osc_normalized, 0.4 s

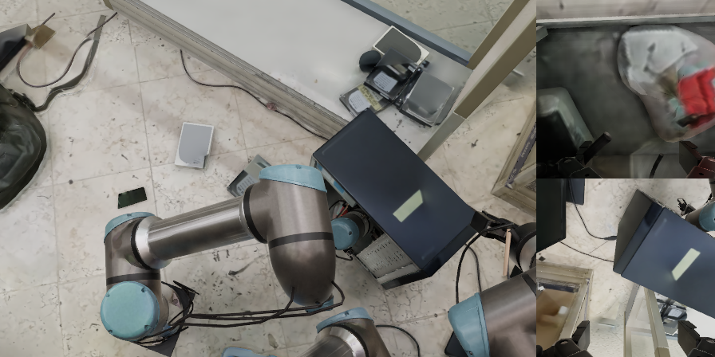R 369 -334 619, 48 0 -88, 0 100 0, 87. L 474 -180 40, 48 -29 -83, 52 85 1, 87. Camera 69 1 1436, 28 10 -96, 34 -94 0

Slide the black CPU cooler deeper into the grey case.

[0.000, 0.000, 0.000, 0.000, 0.000, 0.000, -0.99, -0.014, 0.117, 0.039, 0.005, 0.018, 0.092, -1.00]
